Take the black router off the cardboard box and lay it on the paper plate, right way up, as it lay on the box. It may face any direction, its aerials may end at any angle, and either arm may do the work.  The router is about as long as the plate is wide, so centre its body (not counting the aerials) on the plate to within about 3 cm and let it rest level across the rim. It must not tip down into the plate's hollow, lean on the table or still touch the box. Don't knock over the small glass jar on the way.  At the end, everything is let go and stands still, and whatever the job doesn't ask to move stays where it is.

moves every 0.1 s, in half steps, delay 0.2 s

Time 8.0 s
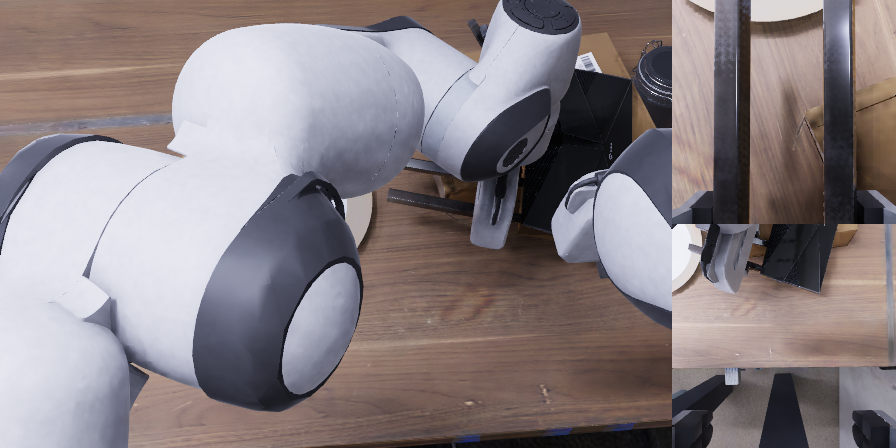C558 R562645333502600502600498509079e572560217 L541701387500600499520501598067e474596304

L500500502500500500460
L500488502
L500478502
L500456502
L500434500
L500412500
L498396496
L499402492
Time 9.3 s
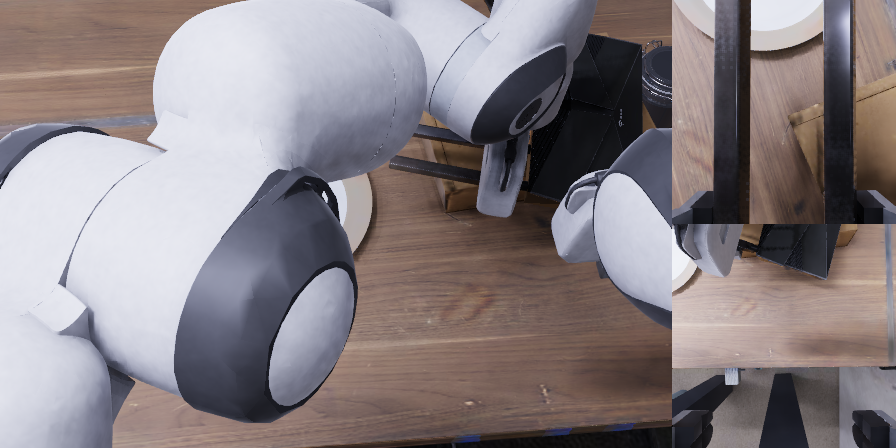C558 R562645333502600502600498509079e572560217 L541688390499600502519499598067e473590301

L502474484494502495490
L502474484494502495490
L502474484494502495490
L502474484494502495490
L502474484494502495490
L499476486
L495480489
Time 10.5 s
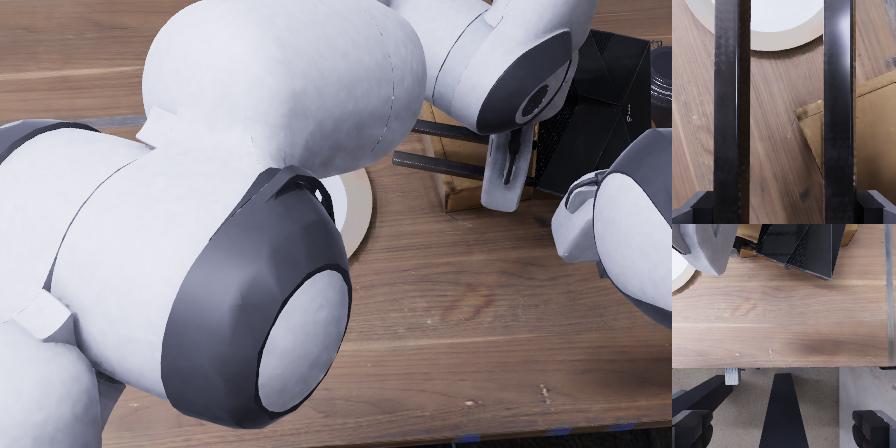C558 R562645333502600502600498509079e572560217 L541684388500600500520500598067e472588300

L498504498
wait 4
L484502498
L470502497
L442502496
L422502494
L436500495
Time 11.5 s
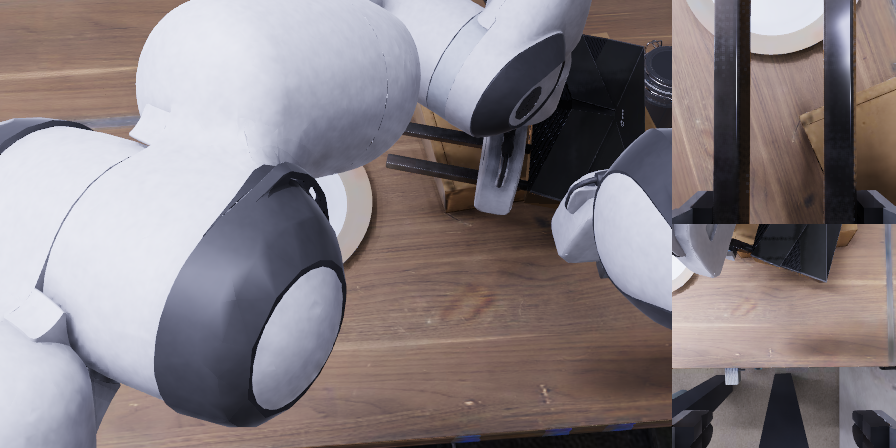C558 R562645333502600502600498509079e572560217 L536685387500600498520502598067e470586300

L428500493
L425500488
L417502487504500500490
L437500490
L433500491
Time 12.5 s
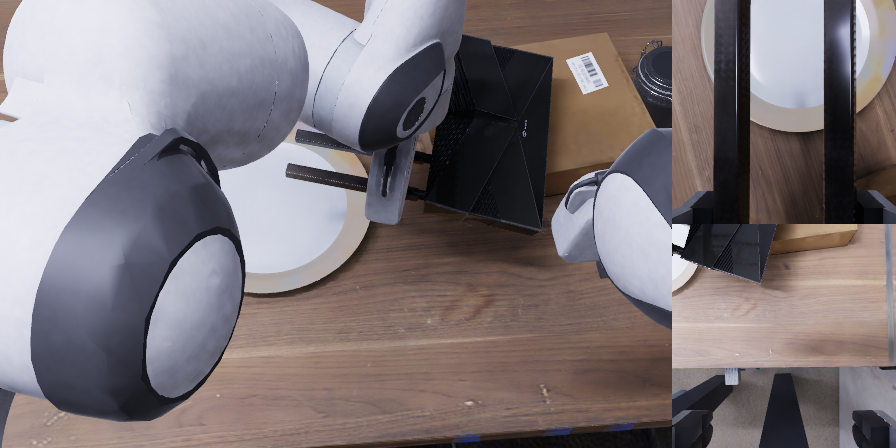C558 R562645333502600502600498509079e572560217 L508687384499600497520503598067e459576294

L414498493
L432498495
L428498495
L426498494
L416498493
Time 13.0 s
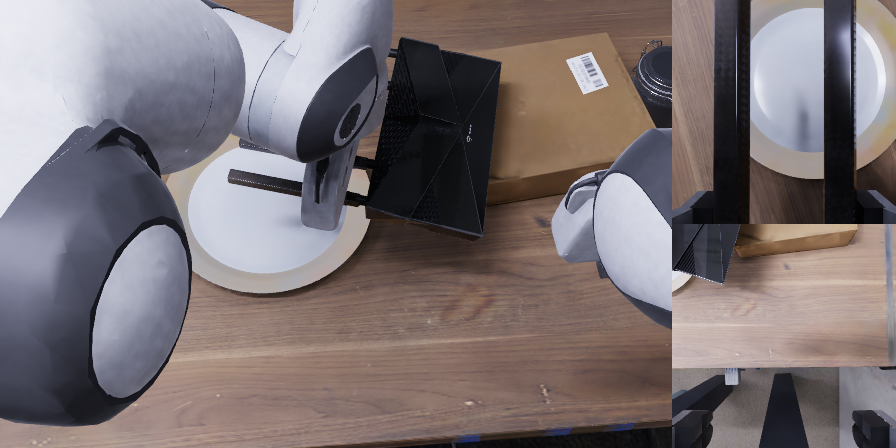C558 R562645333502600502600498509079e572560217 L494687383499600497519503598067e454573291

L432498497
L428500497
L426502496
L418504496
L434502499
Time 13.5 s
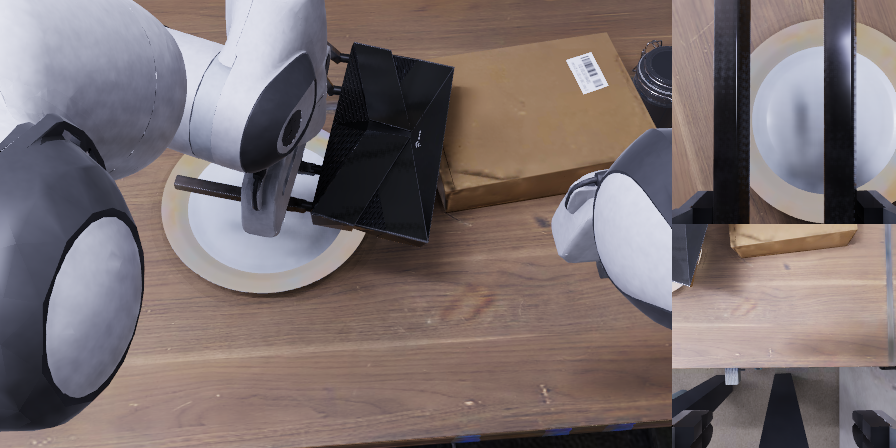C558 R562645333502600502600498509079e572560217 L478688381499600497520503598067e449570289

L432506499
L428512501506500501490
L420516498506502501490
L439512502
L439514502
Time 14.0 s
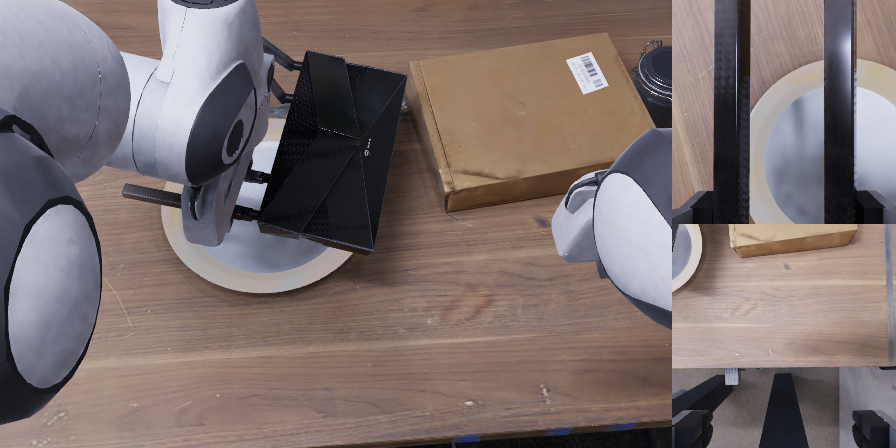C558 R562645333502600502600498509079e572560217 L464691379499600497520503598067e445569287

L445514502
L447516503
L457514506
L463514506
L471514509
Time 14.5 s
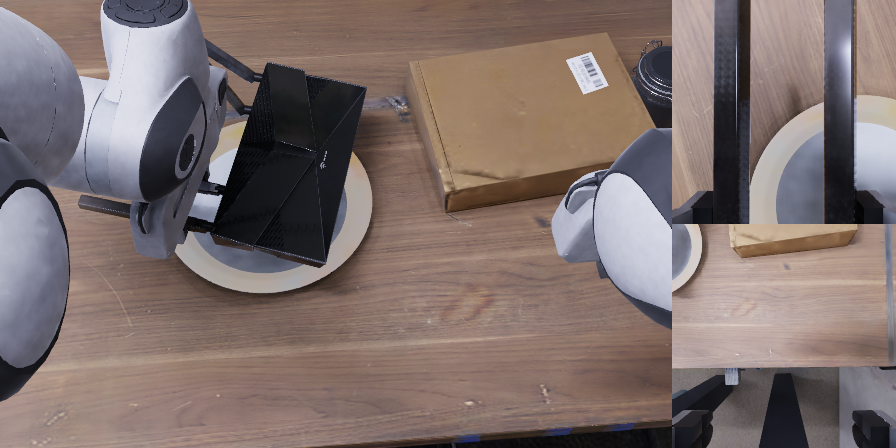C558 R562645333502600502600498509079e572560217 L453694377499600498520503598067e442569287

L477514510
L479514512
L481514512
L486512515
L486514515
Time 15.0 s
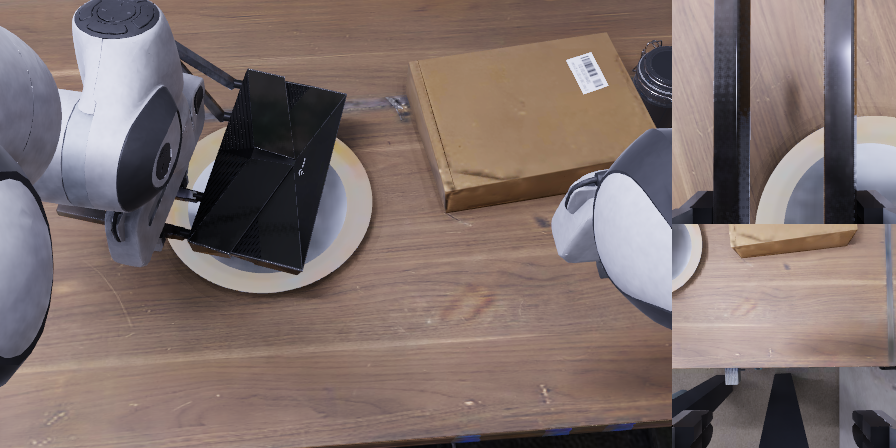C558 R562645333502600502600498509079e572560217 L449695377499600498520502598067e441569287

L486516515
L484516514504500500490
L488516515
L492512515
L496510518
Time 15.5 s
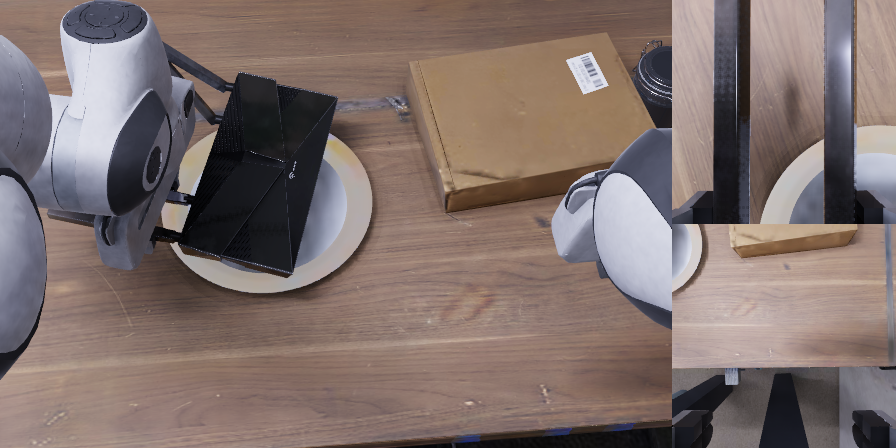C558 R562645333502600502600498509079e572560217 L446696376498600498520503598067e440569287

L498510518
L498510518
L498510518
L498510518
L498510518
L498510516
L499506512
L501504510
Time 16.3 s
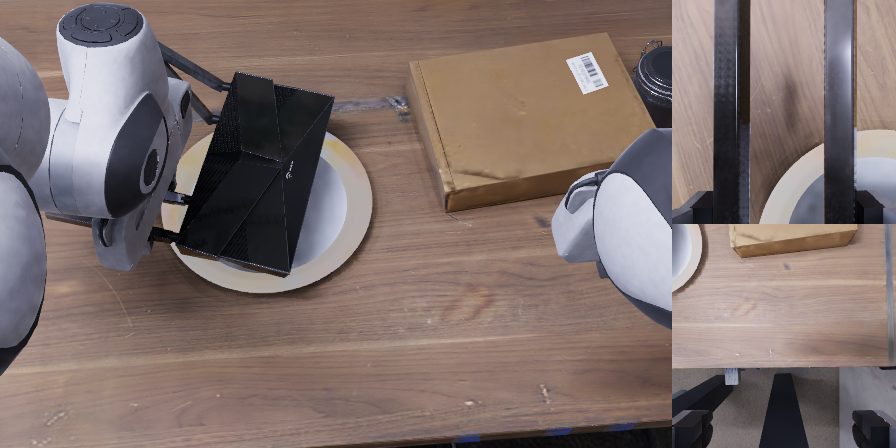C558 R562645333502600502600498509079e572560217 L446697377499600499520501598067e440570288

L503500508
L503498506
L501496506
L502496504
L502498504
hold
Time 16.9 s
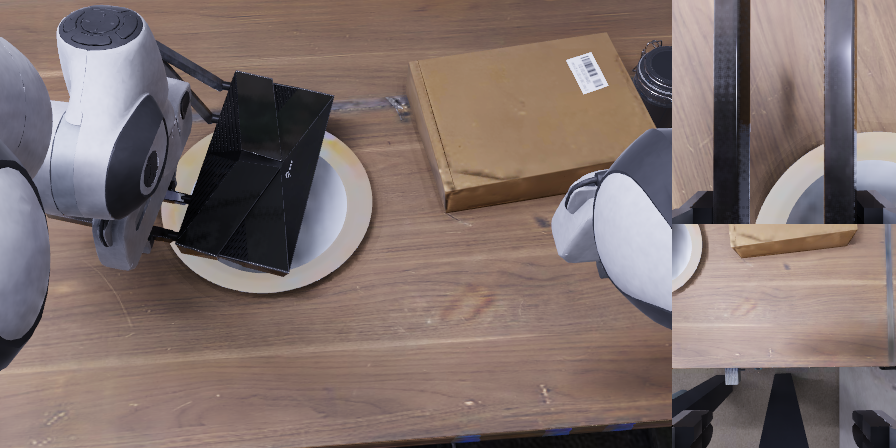C558 R562645333502600502600498509079e572560217 L446697378499600500520501598067e440571290

hold
L502508504
L501518506
L503532508500500498490
L503542508
L503542508500500496490
L501540506
L501534506
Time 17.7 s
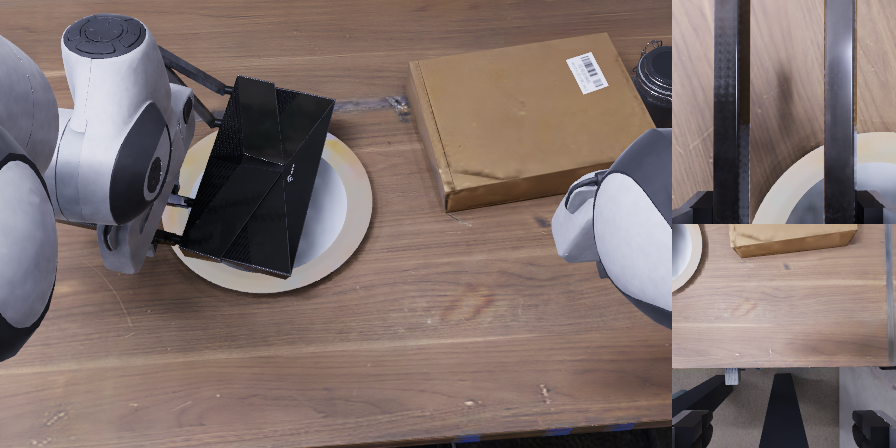C558 R562645333502600502600498509079e572560217 L446702379500600500520500598067e440573292

L502528504
L502518504
L502516504
L502514504
L502514504
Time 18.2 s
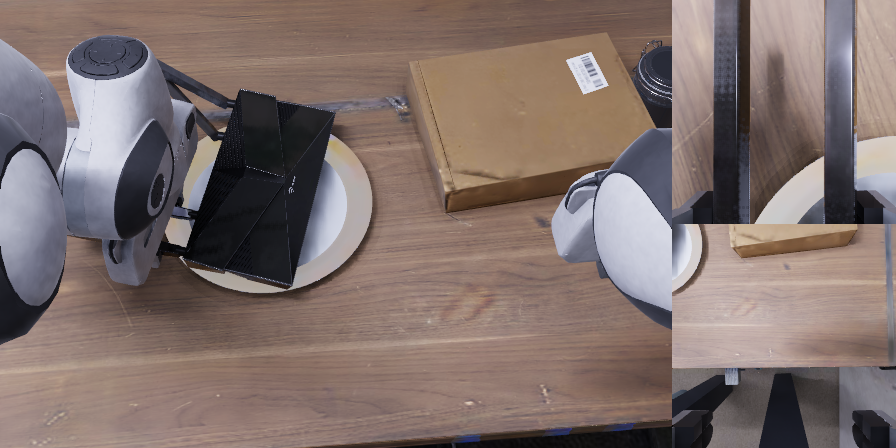C558 R562645333502600502600498509079e572560217 L446708379501600500520500598067e439576295

L502514502
L502514502
L500510502
L500506502
hold
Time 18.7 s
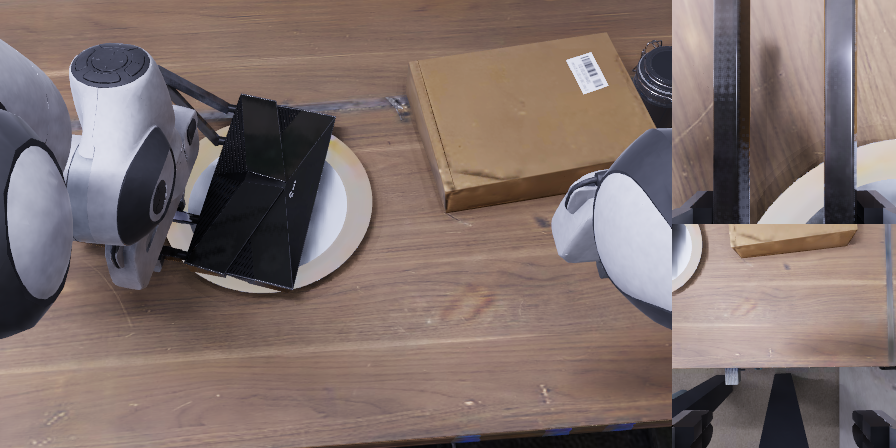C558 R562645333502600502600498509079e572560217 L446711379501600500520500598067e439578297

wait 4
L500502500
L500504500
L500506500
L500508500
L500506500500500500514
L500506500498500500513
L500506500498500500512
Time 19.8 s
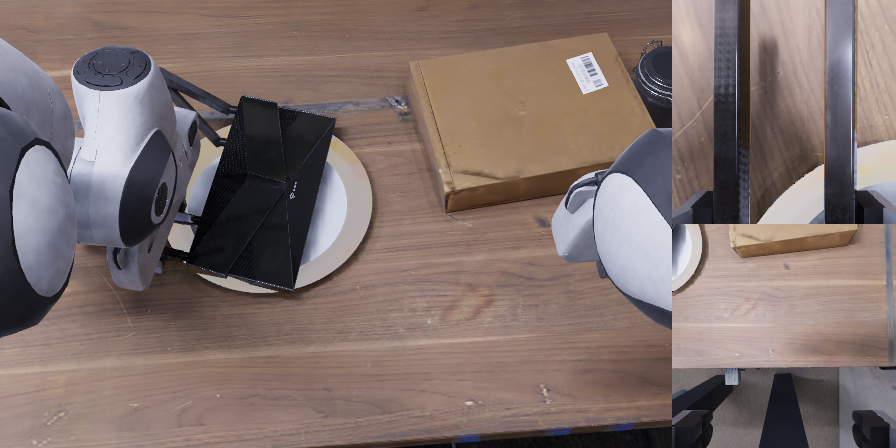C558 R562645333502600502600498509079e572560217 L446711379501600500520500598067e439578297

L498506498
L499510492
L499512490
L499512490
L499512490
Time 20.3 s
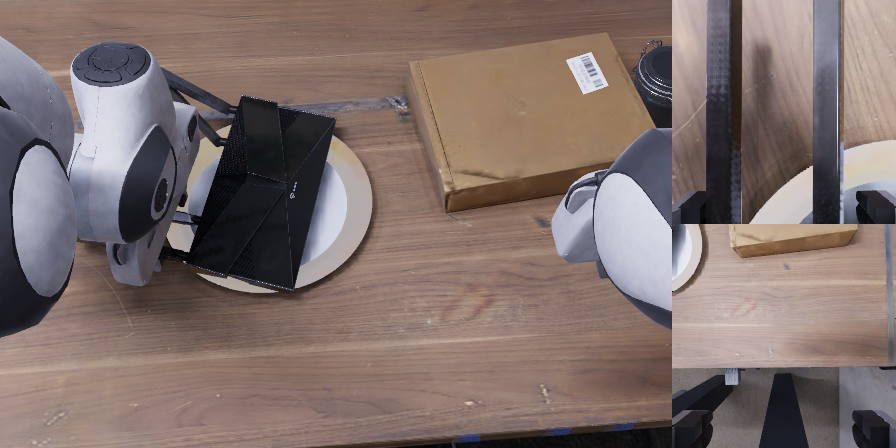C558 R562645333502600502600498509079e572560217 L446710381501600501520499598077e440577296

L499502490
L499494490
L499478490
L499462490
L499440488
L501424486
L502406484
L504398480
L502400476494498499500
L503408472494498497500
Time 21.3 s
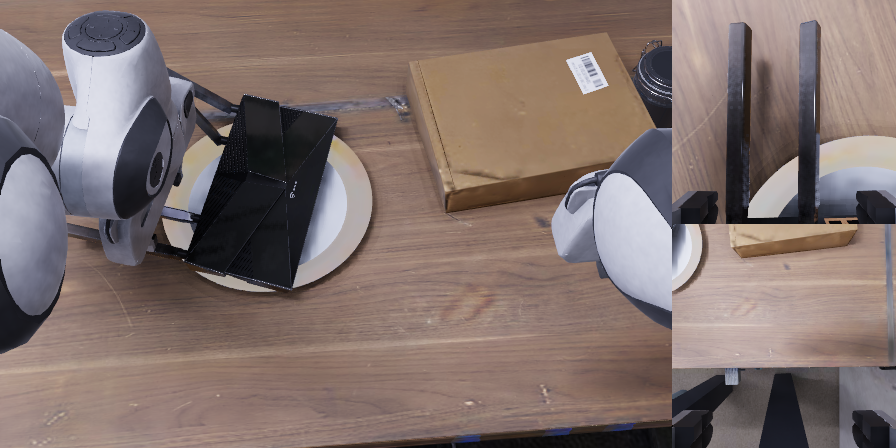C558 R562645333502600502600498509079e572560217 L446698383500600502520498598077e440573292

L501430470494498497500
L501450468492500497500
L501474468492500497500
L501490468492500497500
L503500470492498497500
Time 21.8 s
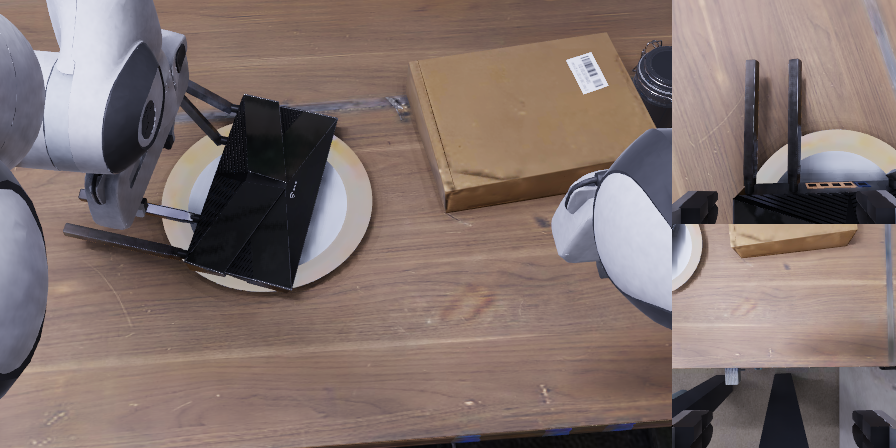C558 R562645333502600502600498509079e572560217 L446684383499600503521498598077e442567284

L503502470492498497500
L503502472492498497500
L503500474492498497500
L503500474492498497500
L503500474494498497500
L503500474494498495500
L503500474494498495500
L503500474494498497500
L500500476494498497500
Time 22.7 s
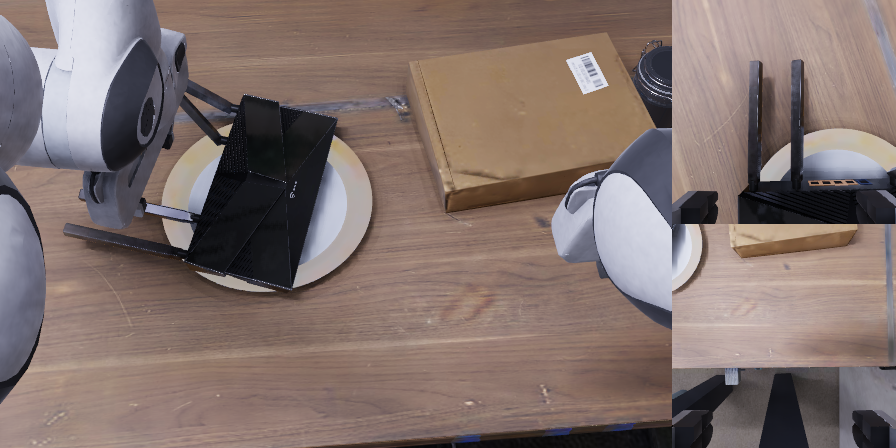C558 R562645333502600502600498509079e572560217 L446684383499600502520498598077e442566284

L500500476494498497500
L500500476494498497500
L500500476494498497500
L500500476494498497500
L502498478494498497500
L502496482
L501496490
L501496494
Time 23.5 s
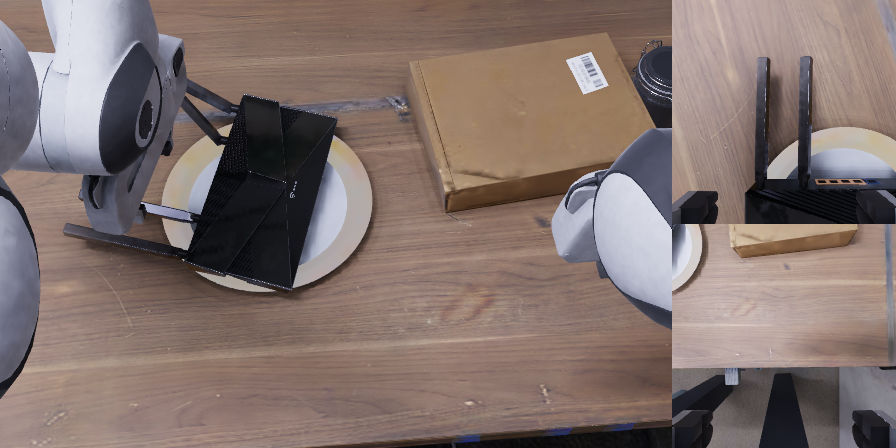C558 R562645333502600502600498509079e572560217 L446685380500600500519500598077e441566283

L500498496
hold
hold
hold
hold
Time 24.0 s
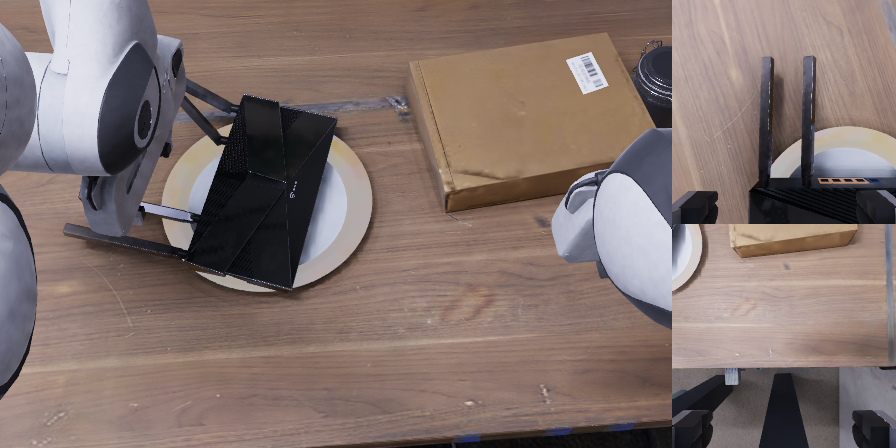C558 R562645333502600502600498509079e572560217 L446684380500600500519500598077e441566283

hold
hold
hold
hold
hold
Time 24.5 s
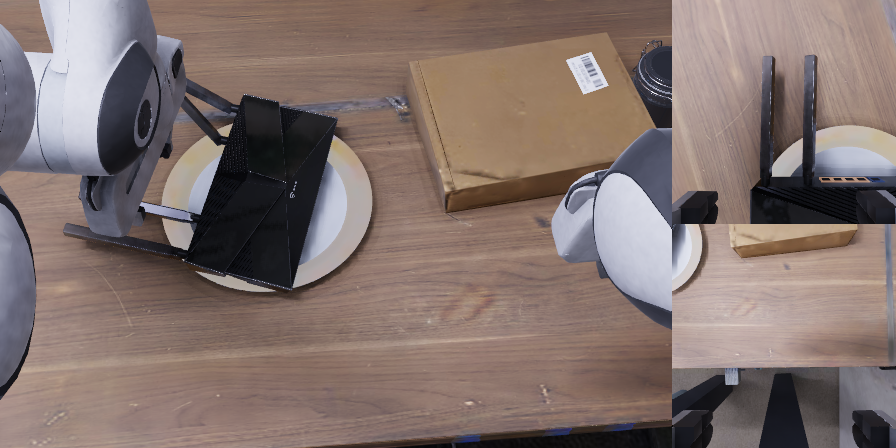C558 R562645333502600502600498509079e572560217 L446684379501600499519501598077e441566282

hold
hold
hold
hold
hold
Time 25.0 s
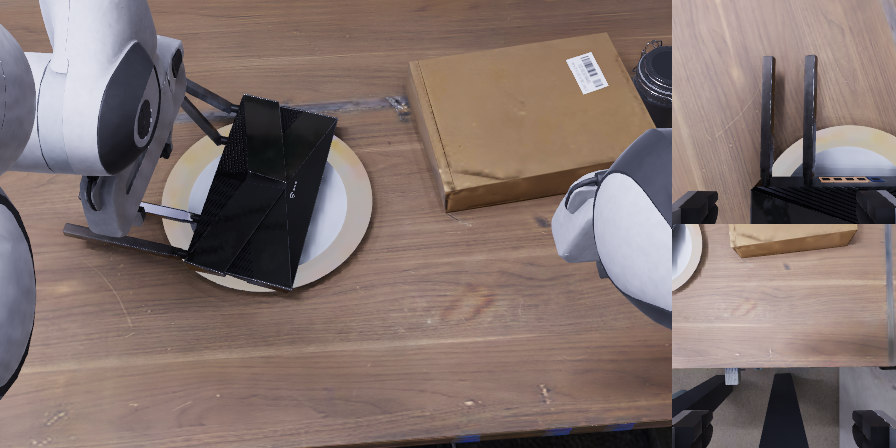C558 R562645333502600502600498509079e572560217 L446684379501600499519501598077e441566282

done
